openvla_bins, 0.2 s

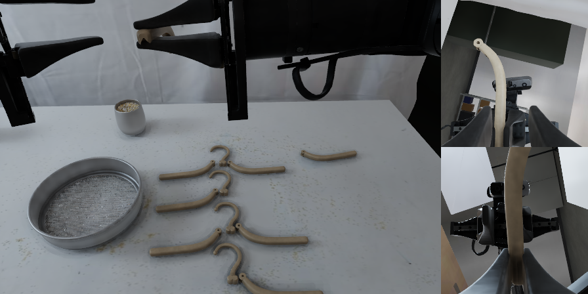R -59 -100 262, -100 7 7, 9 89 44, 11. L -129 -116 275, 86 -26 45, -4 -89 -45, 28. Camera 485, -1 -77 -64

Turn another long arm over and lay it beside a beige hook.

122 129 127 128 128 128 0 134 129 127 128 131 131 73
